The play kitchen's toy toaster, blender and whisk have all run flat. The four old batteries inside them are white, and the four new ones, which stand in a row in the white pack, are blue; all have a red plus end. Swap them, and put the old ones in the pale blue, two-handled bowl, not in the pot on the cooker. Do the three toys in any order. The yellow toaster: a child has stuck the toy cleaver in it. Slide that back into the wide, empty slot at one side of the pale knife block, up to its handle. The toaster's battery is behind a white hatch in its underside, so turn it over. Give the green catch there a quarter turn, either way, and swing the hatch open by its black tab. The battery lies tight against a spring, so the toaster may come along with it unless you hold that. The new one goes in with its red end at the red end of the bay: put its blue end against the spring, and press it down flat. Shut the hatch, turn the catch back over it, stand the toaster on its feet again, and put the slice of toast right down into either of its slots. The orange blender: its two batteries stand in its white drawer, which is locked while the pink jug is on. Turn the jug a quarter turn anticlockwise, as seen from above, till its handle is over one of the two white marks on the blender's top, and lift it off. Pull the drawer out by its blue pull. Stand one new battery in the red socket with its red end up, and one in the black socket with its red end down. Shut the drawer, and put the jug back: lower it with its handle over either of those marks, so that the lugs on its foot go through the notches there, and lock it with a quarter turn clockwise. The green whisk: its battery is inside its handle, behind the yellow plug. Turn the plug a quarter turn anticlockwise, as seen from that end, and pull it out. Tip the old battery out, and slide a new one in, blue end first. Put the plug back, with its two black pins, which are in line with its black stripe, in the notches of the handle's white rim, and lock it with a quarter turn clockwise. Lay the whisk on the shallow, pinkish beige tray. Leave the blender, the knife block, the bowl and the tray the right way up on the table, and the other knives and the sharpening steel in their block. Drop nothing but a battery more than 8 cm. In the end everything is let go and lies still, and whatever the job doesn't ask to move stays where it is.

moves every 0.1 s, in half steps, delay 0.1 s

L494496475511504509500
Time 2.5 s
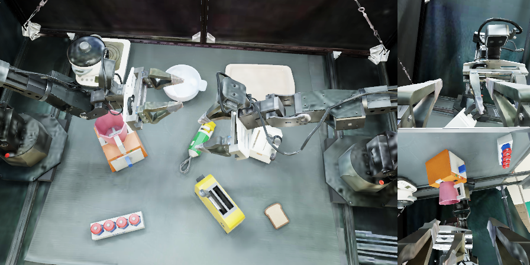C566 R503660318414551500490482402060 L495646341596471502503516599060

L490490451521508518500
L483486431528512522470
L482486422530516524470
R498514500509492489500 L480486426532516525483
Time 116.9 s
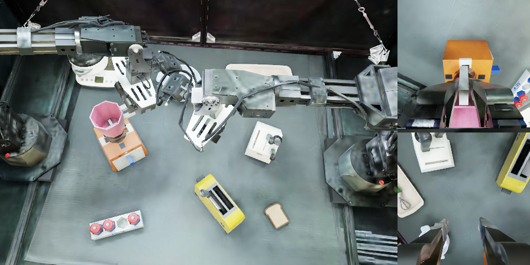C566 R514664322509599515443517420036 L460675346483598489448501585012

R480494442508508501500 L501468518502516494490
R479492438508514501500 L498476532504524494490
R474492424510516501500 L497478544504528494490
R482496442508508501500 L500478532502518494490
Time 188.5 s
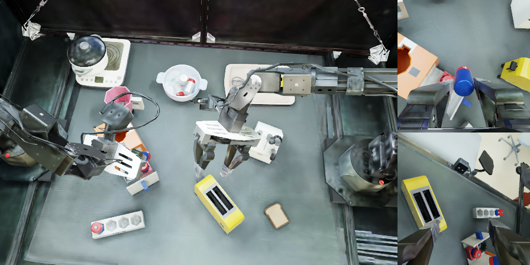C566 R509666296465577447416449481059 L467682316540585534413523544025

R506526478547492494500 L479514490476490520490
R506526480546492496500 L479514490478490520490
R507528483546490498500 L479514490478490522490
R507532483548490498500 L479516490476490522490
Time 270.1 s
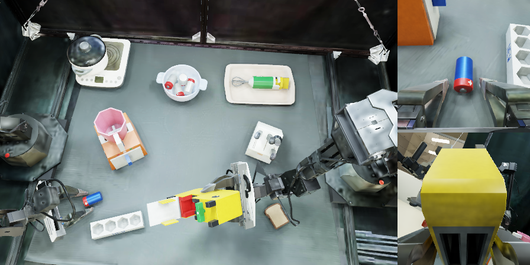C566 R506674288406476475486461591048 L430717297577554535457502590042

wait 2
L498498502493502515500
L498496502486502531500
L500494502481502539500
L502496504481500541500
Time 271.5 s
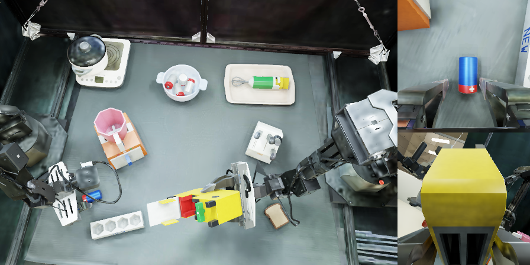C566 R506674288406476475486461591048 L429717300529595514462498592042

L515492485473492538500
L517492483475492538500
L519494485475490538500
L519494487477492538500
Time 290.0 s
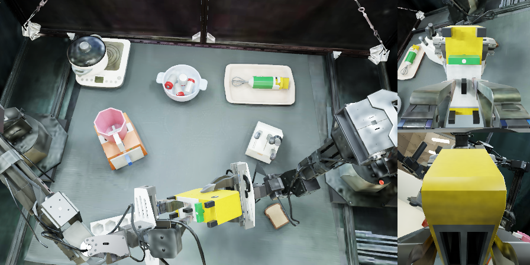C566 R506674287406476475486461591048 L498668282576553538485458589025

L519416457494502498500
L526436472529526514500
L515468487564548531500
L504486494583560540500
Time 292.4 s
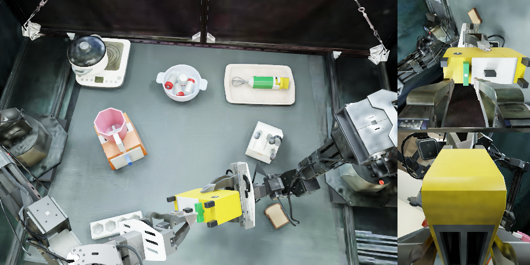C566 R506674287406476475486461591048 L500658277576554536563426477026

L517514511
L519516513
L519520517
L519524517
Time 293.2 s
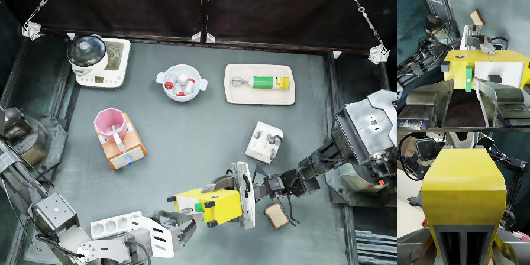C566 R506674287406476475486461591048 L504659278577554534562425477026

L505514510
L505516508
L505514508
L505514508
L505510508
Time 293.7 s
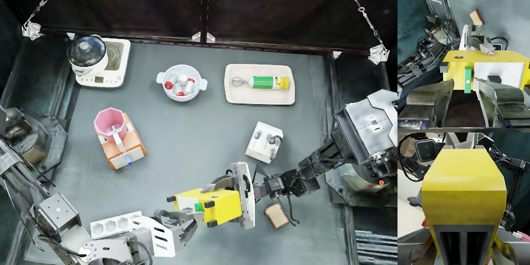C566 R506674287406476475486461591048 L504660278577554535563425477026

L504508506
L500504502
hold
hold
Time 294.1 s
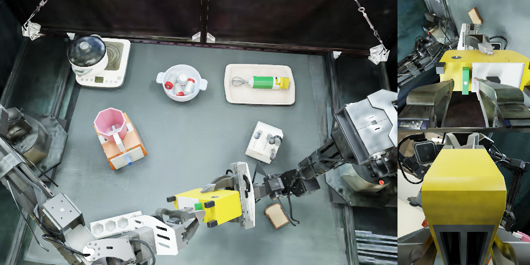C566 R506674287406476475486461591048 L504661279576554536563426477026

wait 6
L502500498500500498495
L502500498500500498495
L500500500500500500493
L500500500500500500493
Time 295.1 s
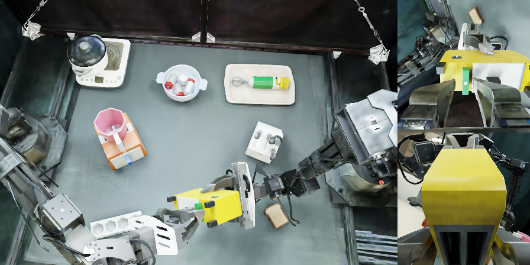C566 R506674287406476475486461591048 L505661279577553536563425477020

L500500500500500500493
L500500500500500500493
L500500500500500500494
L500500500500500500495
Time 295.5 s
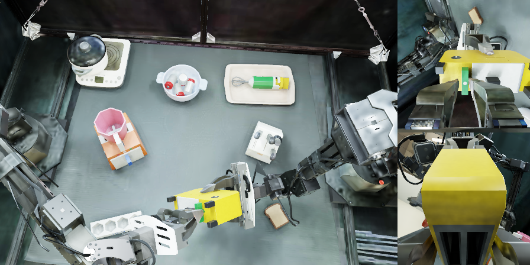C566 R506674287406476475486461591048 L505661279576554536563426478011

L500498498500500500495
L500498498500500500495
L500498500500500498495
L500498500500500498506
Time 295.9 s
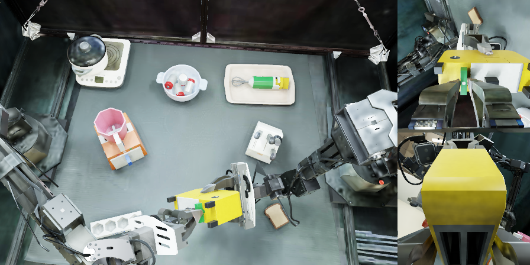C566 R506674287406476475486461591048 L504661279576554536563426478009

L500498498
hold
L500500500465476483500
L500500500430452467500
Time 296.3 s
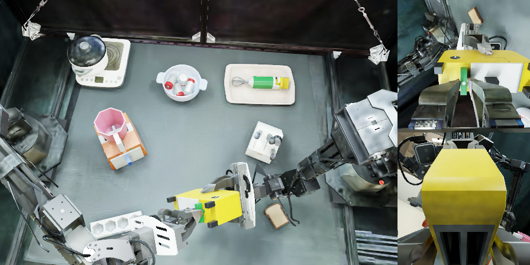C566 R506674287406476475486461591048 L504661279576553536562424481009

L502498498411440457500
L502496498407436455500
L502496498405436455500
L504496500405436455500
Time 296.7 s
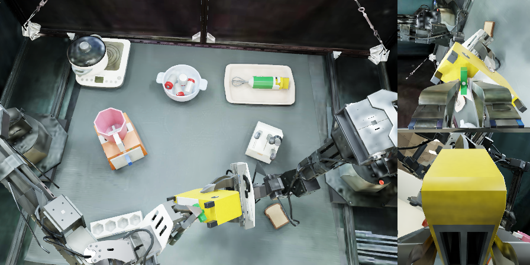C566 R506674287406476475486461591048 L504662280577552536535418545009

L504494498403436455500
L504494498405436457500
L502494500438460473500
L502494502473484488500
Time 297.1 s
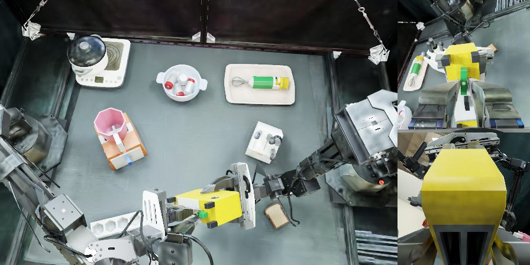C566 R506675287406476475486461591048 L504662279577552536486458590009

L502496502492496497500
L502494502
L502494502
L502494502
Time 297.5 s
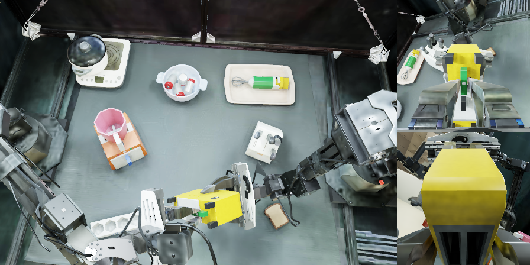C566 R506674287406476475486461591048 L504662279577552536484461591009

L502496504
L502494502
L502496502
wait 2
L502496502
L502496502
L502496500
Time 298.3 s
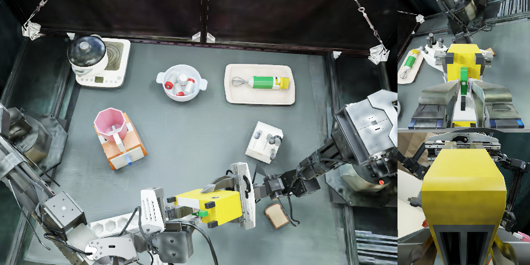C566 R506674287406476475486461591048 L504662279577553536484462591009

hold
L500498502502500500518
L500498502502500500518
L498498500502500500512
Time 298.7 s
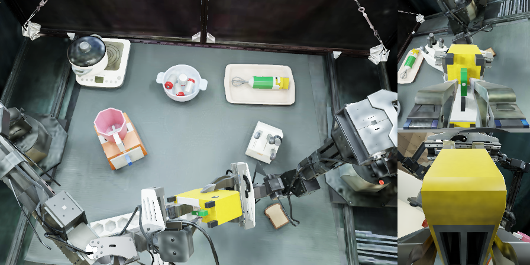C566 R506674288406476475486461591048 L504662280577553536483462591020

R502500496 L496498496
R502500496 L474486478500504500500
L453472462500506500500
L449470462500506500500
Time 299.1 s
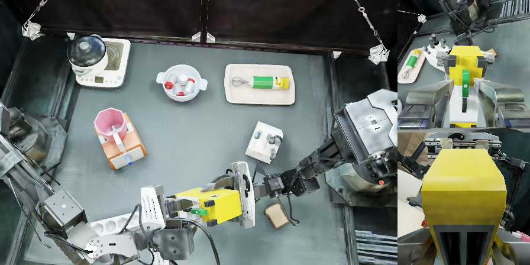C566 R506674288406476476487461591048 L503660280577552537483462591026

L452478466
R497512482509498489490 L467496485502502502500
R492526467520496475490 L476510494504500504500
R493532459529494468490 L480514496
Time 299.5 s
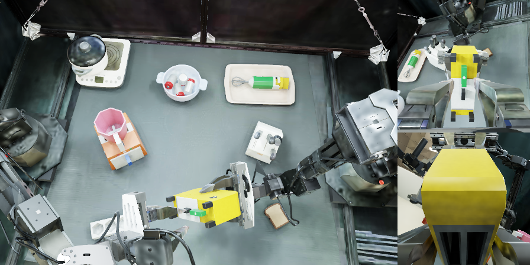C566 R505676287405481475485458590048 L497656276578552535484462591026

R495536458531492466490 L480514494
R497536466531492464490 L481512493
R496534472529492464490 L481510491500500502500
R496528478531492466490 L483512493
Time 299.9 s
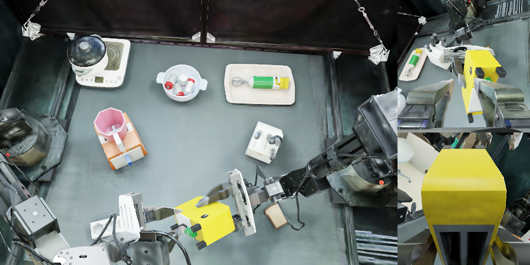C566 R503683280405510470469447579048 L495656275578552536484461591026

R493524483530490468490 L483514493
R495520490530490468490 L483514493
R494520494530492468490 L481512493
R494516502532494468490 L481512491
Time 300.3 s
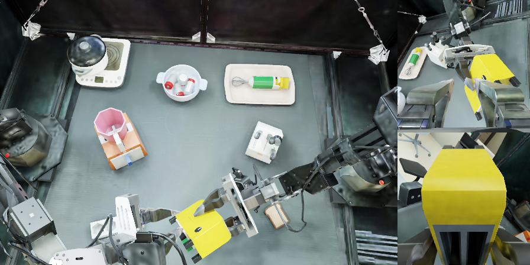C566 R503688277412535468453442567048 L494656275578552536484461591026

R494514506532494468490 L481510493
R498512506530494468490 L481514493
R500510506530494468490 L483512493
R501506508530494468490 L483514493
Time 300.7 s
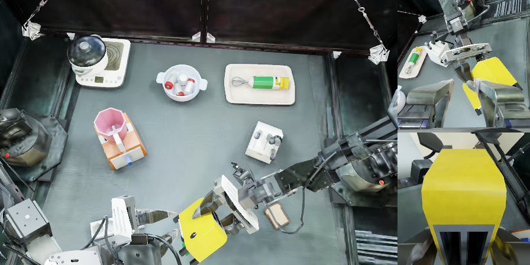C566 R503692278421555473441442555048 L493656274578552536484462591026

R505504508530494468490 L483512493
R509500509530492468490 L481514493500500502500
R511498509530492468490 L483514493
R515496511530492468490 L483514493
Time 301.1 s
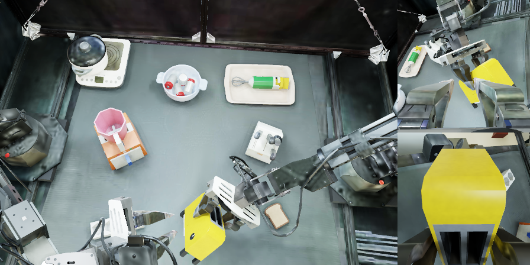C566 R505695280435574483427447542048 L491656273578552536484462591026

R517494515530492468490 L483514493
R519494515531492466490 L481514493
R519494517531492466490 L481512493
R523500518531492464490 L483512493
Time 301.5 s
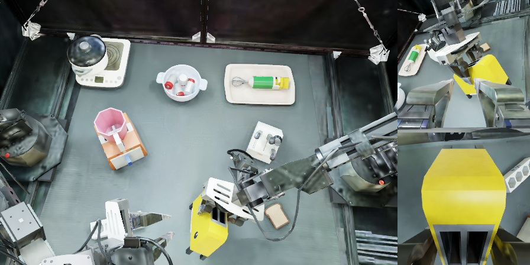C566 R508694283452588495416456530048 L490656273577552536483462591026

R525502520533492464490 L483514493
R525502520533492464490 L482514495500498502534
R523502520533492464490 L481514493500500502534
R523504520531492464490 L481514493502500502521
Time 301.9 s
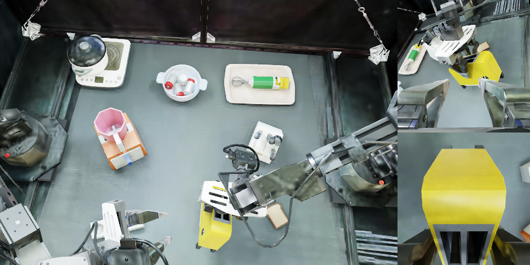C566 R513695287474596511406472519048 L488657272577552536483463591056

R521502520533492464490 L483516493
R519506517533492462490 L482514495
R517506513533492462490 L483514493
R511518509522496474490 L484514495
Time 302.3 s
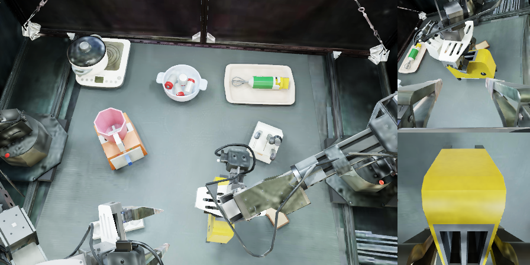C566 R516696290491596526401488511048 L487657272577552536483463591059

R504524504513498487490 L486514495
R500524502506498494490 L488514497
R500522502506498496490 L488512497
R502522500506498496490 L488512495
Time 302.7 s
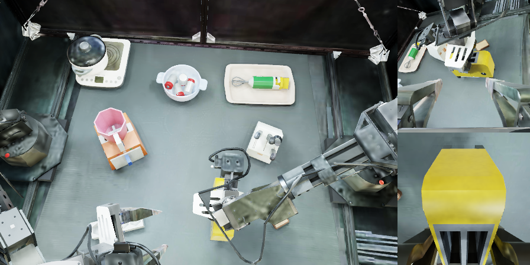C566 R517700290498595532401495509048 L486657271577552536483463591059

R504522502506500496490 L488512497
R504522502504500496490 L488512497
R506524504504500496490 L490508495
R508520505506500494490 L496504500
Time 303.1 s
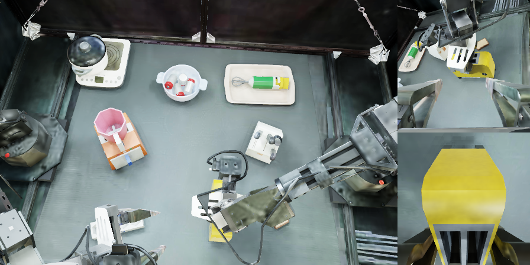C566 R516702290497595532400495508048 L485659271577552536483462591059

R510514505504500494490 L498504500
R510510505504500496490 L498504500
R510508505504502496490
R508506505504502496490
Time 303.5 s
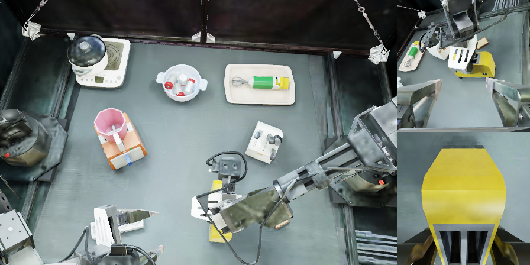C566 R516704290498595532400495508048 L485659271577553536483462591059

R508506505504500496490
R506504502
R504504502
R504504502
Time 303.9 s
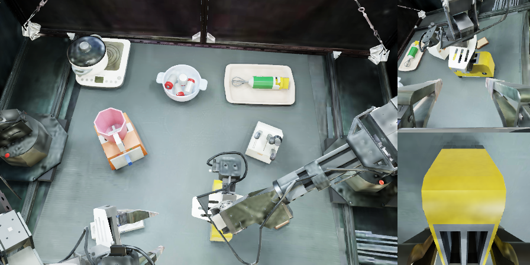C566 R517704290499594533400496508048 L485659271577553536483462591059

hold
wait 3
R500504500
R500510500
R500512500
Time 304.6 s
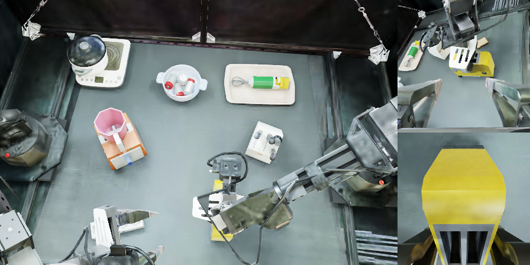C566 R517705291500594534400497508048 L485659271577553536483462591059

R500514500502502498490
R500516500
R498514498
R500500500
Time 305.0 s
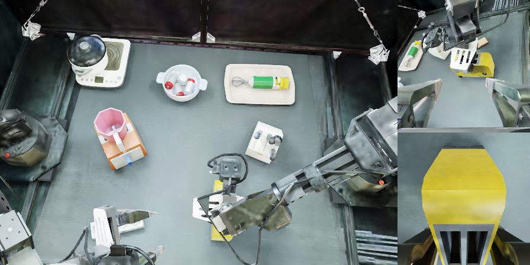C566 R518706291500594535400497508048 L485659271577553536483462591059

R500500500500500500490
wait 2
R498502498500500500514
R498500498500500500513
R498500498500500500511
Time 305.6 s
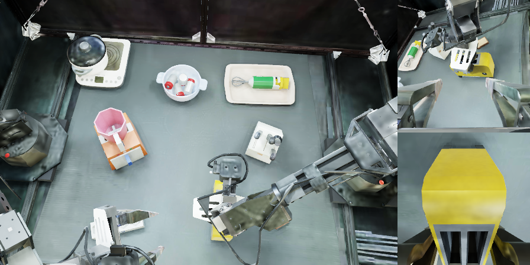C566 R518706291500594535400497508053 L485659271577553536483462591059

hold
R495464484498498502500
R492430469498498504500
R497410464498496506500
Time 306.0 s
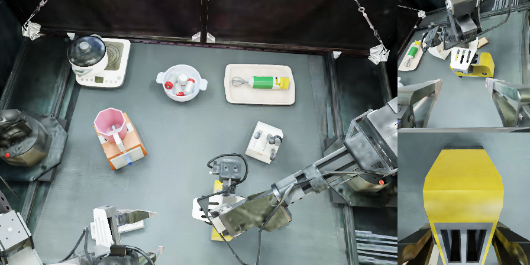C566 R517704290500593536400497508059 L485659271577553536483462591059

R503402464498494506500
R528426470500486504500
R556452474502480504500
R576472478504474502500
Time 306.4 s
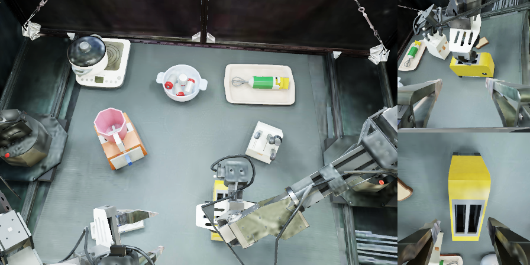C566 R520691284497593536400495504059 L485659271577553536483462591059

R557484486504480502500
R557500488504480500500
R565512491504480500500
R577520486504476500500
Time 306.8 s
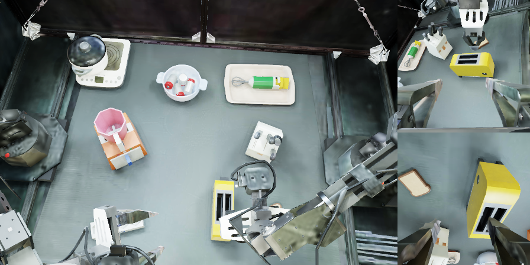C566 R532690280491592537401494489059 L485659271577553536483462591059

R555514490504484500500
R553522492504484500500
R560532497504482498500
R573538493502476498500
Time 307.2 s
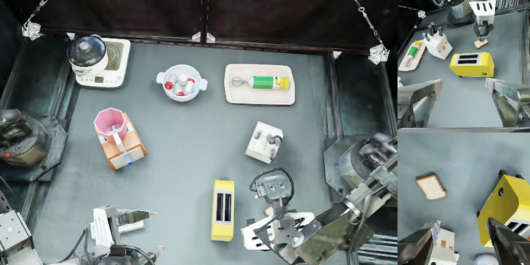C566 R542693278487591538402495480059 L485659271577553536483462591059

R555530494502482498500
R552536500502482498500
R554542504504478498500
R556544502502476498500
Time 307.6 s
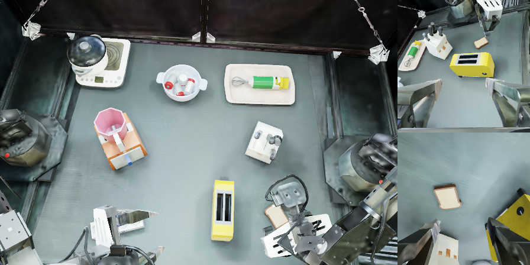C566 R552699277483591537406496468059 L485659271577553536483462591059

R550538502502480498500
R527538510502488500500
R511536515502494500500
R503534518
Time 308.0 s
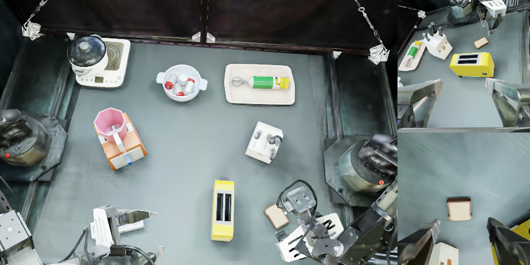C566 R558706276478591535410495457059 L485659271577553536483462591059

R503532518502498498500
R503528518
R503526518
R503524518504500496500
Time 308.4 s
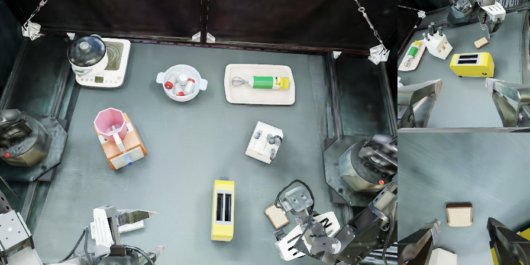C566 R558710277477591535411495455059 L485659271577553536483462591059

R501524516
R501524516
R503518516
R505514514
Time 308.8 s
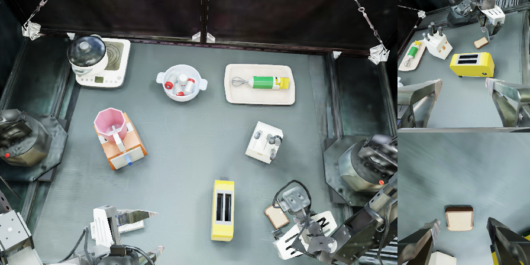C566 R558712278477591535411495455059 L485659271577553536483462591059

R505510514
R505508514
R505506512
R505506512
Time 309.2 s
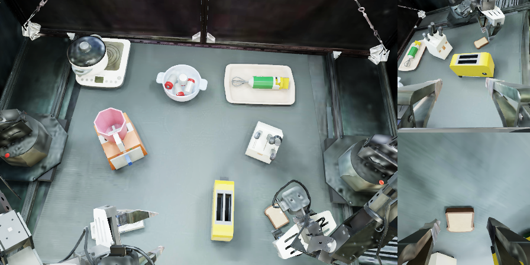C566 R558713278477591535411495455059 L485659271577553536483462591059

R503506508
R502504506
R502502504
hold
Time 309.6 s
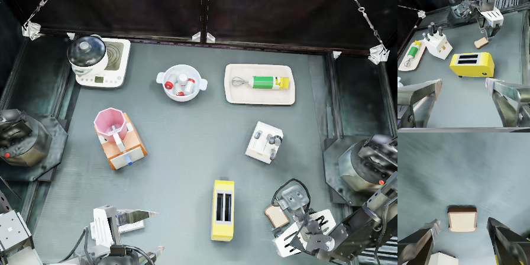C566 R559713280479591536411497455059 L485659271577553536483462591059

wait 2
R500508504
R498516506
R495518508
R495516508
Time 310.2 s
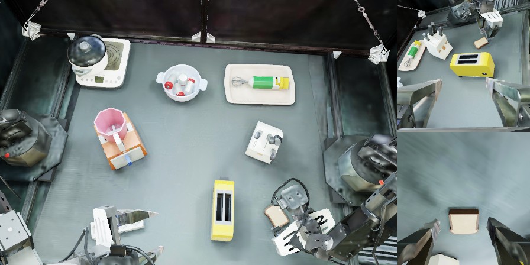C566 R558715281479591537410497456059 L485659271577553536483462591059

R496514506
R498516506
R498514504
R498508504
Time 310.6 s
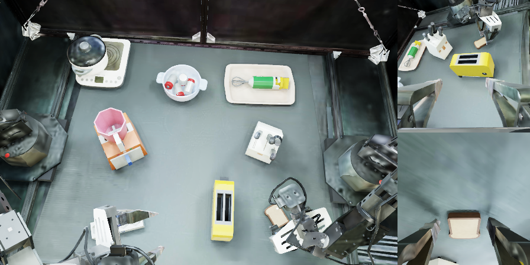C566 R558718282479591537410497456059 L485659271577553536483462591059

hold
hold
hold
R498500500500498502460
